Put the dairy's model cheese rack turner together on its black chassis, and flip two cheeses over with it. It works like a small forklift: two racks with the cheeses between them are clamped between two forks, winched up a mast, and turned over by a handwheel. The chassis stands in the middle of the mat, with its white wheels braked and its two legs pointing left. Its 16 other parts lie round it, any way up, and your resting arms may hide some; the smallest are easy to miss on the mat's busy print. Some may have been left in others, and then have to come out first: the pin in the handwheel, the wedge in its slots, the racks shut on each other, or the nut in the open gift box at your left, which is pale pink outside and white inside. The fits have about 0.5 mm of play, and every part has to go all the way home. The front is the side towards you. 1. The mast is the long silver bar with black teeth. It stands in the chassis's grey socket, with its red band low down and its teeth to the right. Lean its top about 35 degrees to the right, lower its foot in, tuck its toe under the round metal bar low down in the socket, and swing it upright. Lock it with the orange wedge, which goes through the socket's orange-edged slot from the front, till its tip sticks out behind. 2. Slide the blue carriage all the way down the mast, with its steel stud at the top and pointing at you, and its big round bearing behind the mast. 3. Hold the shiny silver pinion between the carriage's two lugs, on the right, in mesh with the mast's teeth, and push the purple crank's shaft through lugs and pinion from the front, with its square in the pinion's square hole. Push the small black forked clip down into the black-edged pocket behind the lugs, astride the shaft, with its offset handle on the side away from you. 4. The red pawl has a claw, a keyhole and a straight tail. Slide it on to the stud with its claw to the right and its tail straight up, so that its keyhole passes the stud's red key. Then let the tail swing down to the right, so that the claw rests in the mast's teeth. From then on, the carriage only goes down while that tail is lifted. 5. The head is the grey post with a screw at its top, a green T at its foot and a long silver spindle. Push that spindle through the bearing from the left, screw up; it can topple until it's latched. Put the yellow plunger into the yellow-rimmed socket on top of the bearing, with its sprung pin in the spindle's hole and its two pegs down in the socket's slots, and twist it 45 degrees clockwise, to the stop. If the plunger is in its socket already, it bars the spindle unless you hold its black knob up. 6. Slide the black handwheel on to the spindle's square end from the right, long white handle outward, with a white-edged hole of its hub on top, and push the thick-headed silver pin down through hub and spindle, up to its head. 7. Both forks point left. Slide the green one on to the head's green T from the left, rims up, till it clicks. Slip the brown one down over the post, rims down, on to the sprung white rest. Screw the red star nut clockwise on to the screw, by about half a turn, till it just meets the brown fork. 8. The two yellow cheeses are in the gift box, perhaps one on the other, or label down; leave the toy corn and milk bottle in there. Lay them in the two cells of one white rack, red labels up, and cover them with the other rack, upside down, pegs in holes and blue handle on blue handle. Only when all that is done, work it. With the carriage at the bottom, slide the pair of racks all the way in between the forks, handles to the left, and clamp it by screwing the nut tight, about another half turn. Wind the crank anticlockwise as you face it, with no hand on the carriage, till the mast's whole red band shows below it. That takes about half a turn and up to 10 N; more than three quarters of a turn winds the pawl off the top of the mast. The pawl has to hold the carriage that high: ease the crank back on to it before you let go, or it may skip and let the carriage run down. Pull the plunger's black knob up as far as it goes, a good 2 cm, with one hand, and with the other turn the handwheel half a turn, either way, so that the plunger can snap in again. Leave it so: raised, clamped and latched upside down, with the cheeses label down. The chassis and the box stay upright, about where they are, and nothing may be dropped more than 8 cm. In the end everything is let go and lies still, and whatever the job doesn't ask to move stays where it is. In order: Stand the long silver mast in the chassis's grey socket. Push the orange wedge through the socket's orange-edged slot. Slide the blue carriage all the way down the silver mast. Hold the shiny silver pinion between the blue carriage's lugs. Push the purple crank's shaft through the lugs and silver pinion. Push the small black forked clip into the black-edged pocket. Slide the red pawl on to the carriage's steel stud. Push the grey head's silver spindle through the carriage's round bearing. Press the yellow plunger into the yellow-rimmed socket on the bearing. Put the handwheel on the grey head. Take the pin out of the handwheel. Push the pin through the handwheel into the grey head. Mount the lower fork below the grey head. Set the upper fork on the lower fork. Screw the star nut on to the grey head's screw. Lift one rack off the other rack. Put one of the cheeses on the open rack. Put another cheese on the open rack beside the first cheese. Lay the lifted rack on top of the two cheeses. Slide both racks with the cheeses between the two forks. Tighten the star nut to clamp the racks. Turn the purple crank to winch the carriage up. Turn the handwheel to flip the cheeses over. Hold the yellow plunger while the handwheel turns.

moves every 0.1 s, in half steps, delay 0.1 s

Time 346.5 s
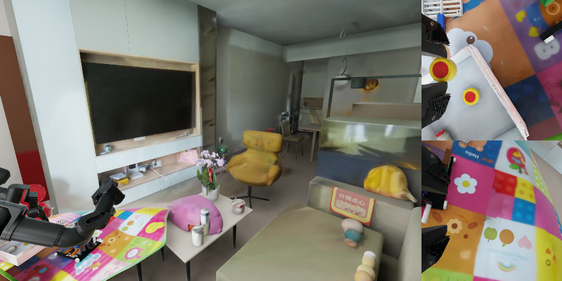C514 R332694537480586547595529489046e365647437 L217727537498600501424499435035e147627507

L542516554500514500490
L541516552500514500490
L540520551502512499490e542526525
L540526551499512498490e543530524
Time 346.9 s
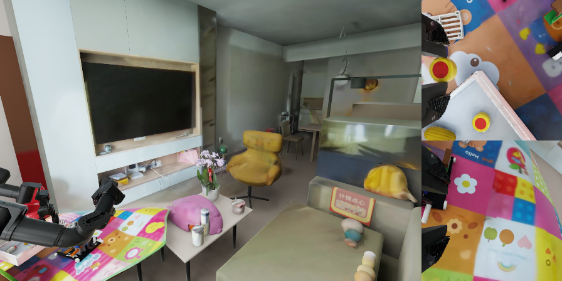C514 R332694537480586547595529489046e365647437 L225730548499600502418500443035e156630513

L537530546497512499490
L535532545499510498490
L533534541499510498490
L528532533499508498490
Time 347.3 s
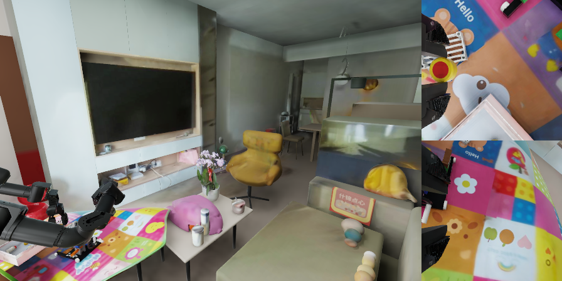C514 R332694537480586547595529489046e365647437 L232736558500600501413500450035e164634518

L522524522
L514524513498504501490
L513524511
L509524508499504498490
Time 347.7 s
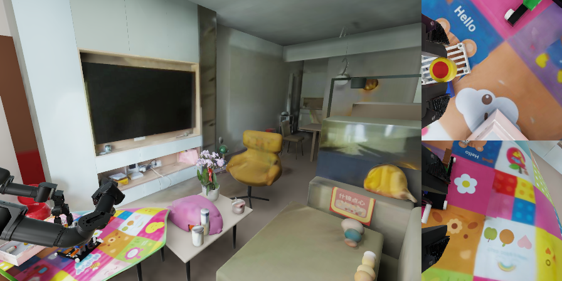C514 R332694537480586547595529489046e365647437 L236740562500600501412500453035e170637520

L508520507
L505516504
L506512503
L505512502498502501490
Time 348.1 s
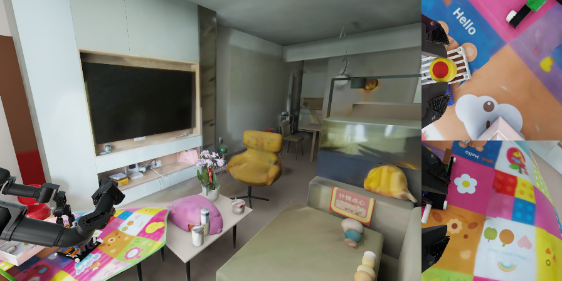C514 R332694537480586547595529489046e365647437 L237743564501600501411501454035e173638521

L505512502
L505512502
L505512502500502500490
L503510498
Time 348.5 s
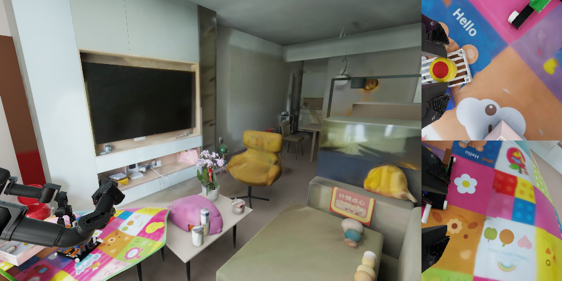C514 R332694537480586547595529489046e365647437 L238744565500600501411501455035e175639521

L502506496
L501504497
L501504497
L502504496
L501502497
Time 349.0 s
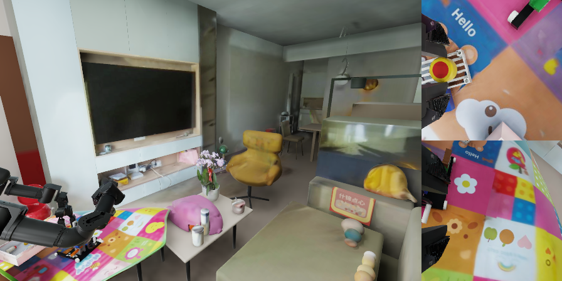C514 R332694537480586547595529489046e365647437 L238745565500600501411501455035e176639521

hold
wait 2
L500508500
L499516498
L501516497
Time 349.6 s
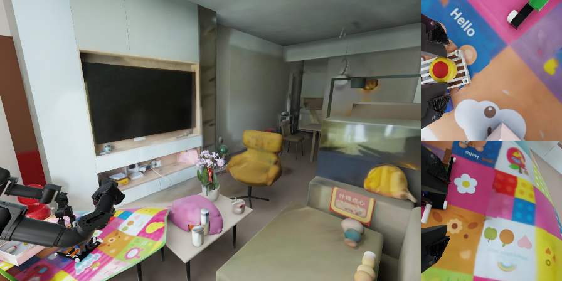C514 R332694537480586547595529489046e365647437 L238746565501600501411501455035e176640521

L501510497
L500508500
L500510500
L500512500
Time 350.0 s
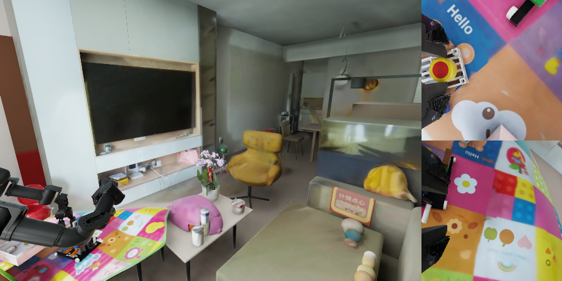C514 R332694537480586547595529489046e365647437 L238748565501600501411501455035e177641521

L502512499
L500508500
hold
hold
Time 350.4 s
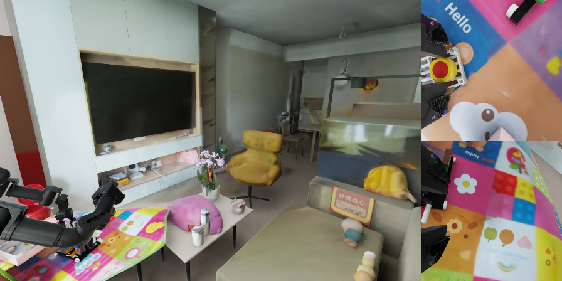C514 R332694537480586547595529489046e365647437 L238750565501600501411501455035e178641521

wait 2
L500502500498500501514
L500502500498500501514
L500502500500500500512
L499500498500500500506
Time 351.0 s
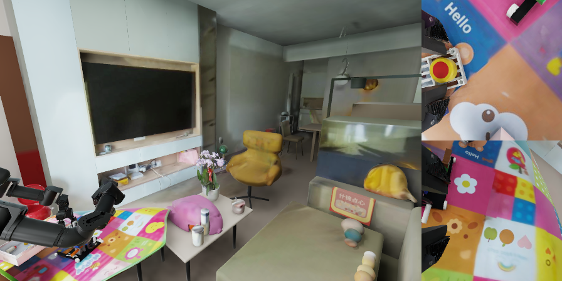C514 R332694537480586547595529489046e365647437 L238750565500600500410500456046e178641521

hold
hold
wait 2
L498486501
L498470501
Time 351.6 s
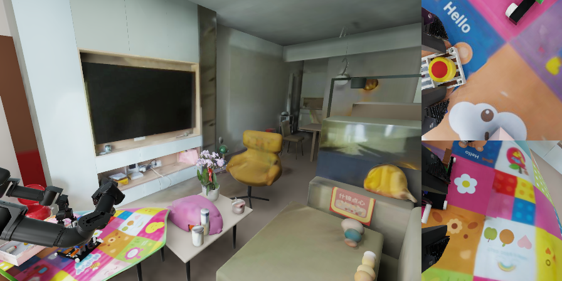C514 R332694537480586547595529489046e365647437 L237749564500600500410500456048e178641521

L504460502
L506458503
L505474502
L504490502
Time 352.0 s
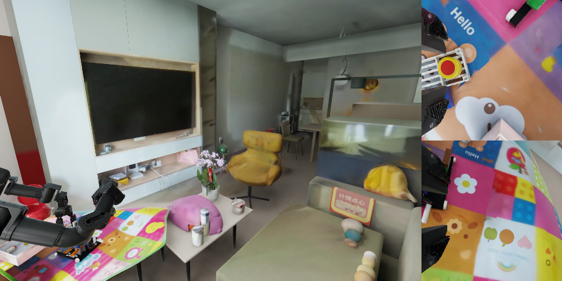C514 R332694537480586547595529489046e365647437 L238743565500600500410500455048e175638521

hold
hold
L489468481500492500500
L474438462500484500500
L468446452501480497500
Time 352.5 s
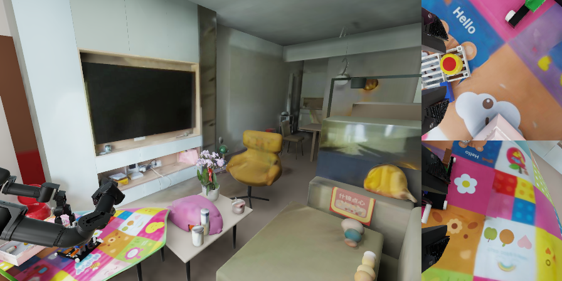C514 R332694537480586547595529489046e365647437 L234737561499600500413499450048e170636520

L466466448501478497500
L470482451500482500500
L469490449500480500500
L465496442500478500500
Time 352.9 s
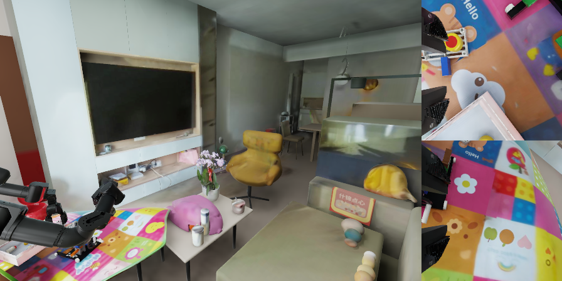C514 R332694537480586547595529489046e365647437 L228732551500600501422501437048e158633515

L462500441497478499500
L464502440497478499500
L461502439500476500500e461506464
L462502441500478500500e464506465
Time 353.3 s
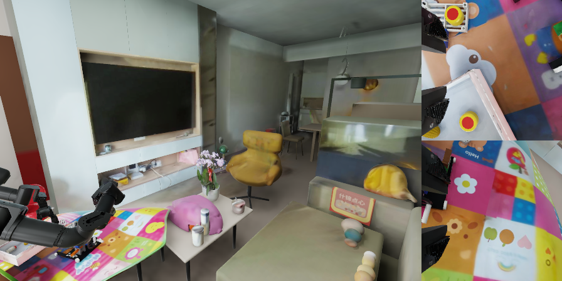C514 R332694537480586547595529489046e365647437 L219732540499600501434500424048e150632509

L462508441500478500500
L464512445500478500500
L468512447497482499500
L481508467497488499500
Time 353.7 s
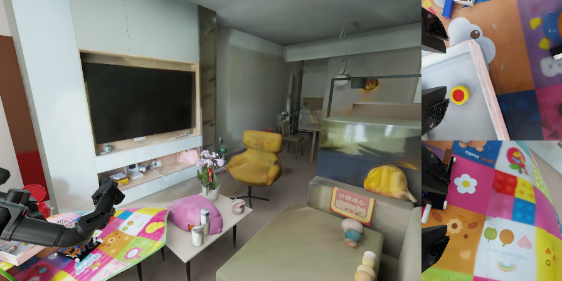C514 R332694537480586547595529489046e365647437 L212734529500600500447500415048e145633503

L487512477500492500500
L489518481500492500500
L487520477498492501500
L488516484
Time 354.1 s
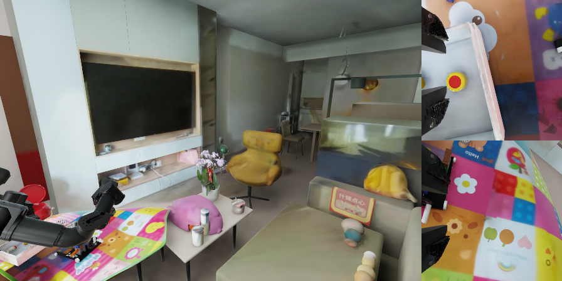C514 R332694537480586547595529489046e365647437 L209737525499600500452500412048e143633502

L492512486500496500500
L493510488
L496508489500498500500
L495508491500496500500
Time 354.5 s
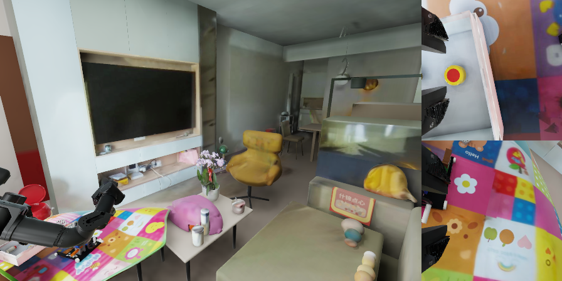C514 R332694537480586547595529489046e365647437 L208739523499600501454500411048e143633501

L495508491
L498508492
L498506492500498500500
L499504494
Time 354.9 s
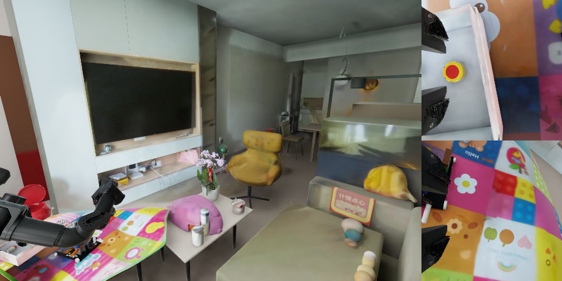C514 R332694537480586547595529489046e365647437 L206740522499600501456500410048e143634501

hold
hold
hold
L502514499
L502530499
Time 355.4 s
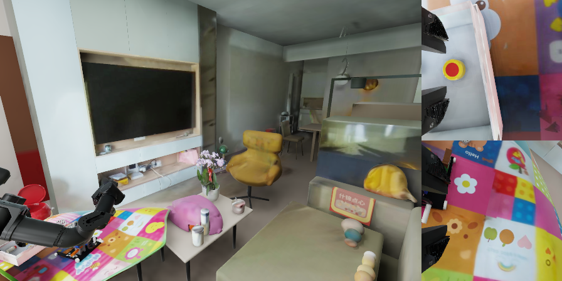C514 R332694537480586547595529489046e365647437 L207741522499600501456500410048e143635501

L499544498
L498552497
L497534495498498501460
L499512494498498501460
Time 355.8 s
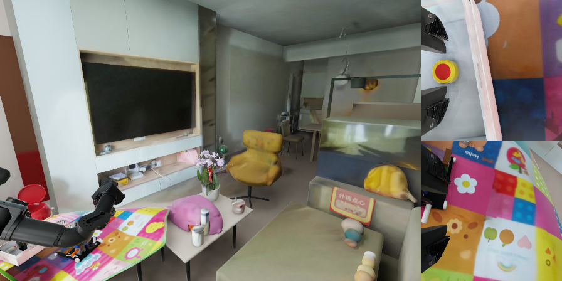C514 R332694537480586547595529489046e365647437 L206749521499600500457500410040e145637501

L502502499500500500461
L501500502500500500466
L501500502500500500466
L501500502500500500466
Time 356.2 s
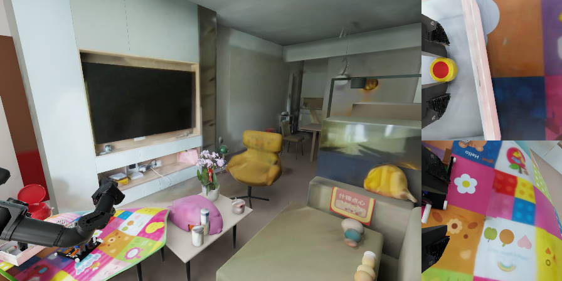C514 R332694537480586547595529489046e365647437 L206749521499600500457500410035e145637501

L501476502
L501450502
L500436504
L501436506
L501436506
